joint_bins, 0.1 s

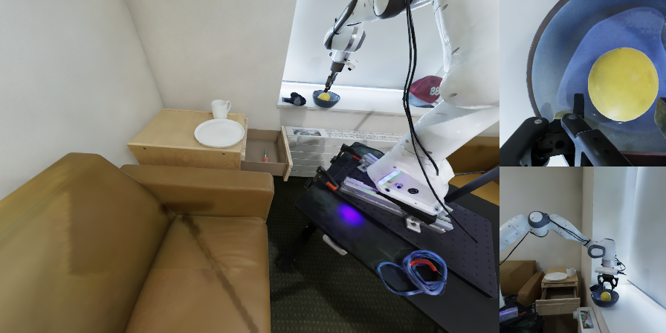R joints -20 50 -31 -83 30 125 -72, 529 -492 332, 2 1 -100, -20 98 0, 61. Camera 95 635 674, 49 -50 -72, -67 -74 6

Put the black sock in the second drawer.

131 122 129 122 129 133 123 171
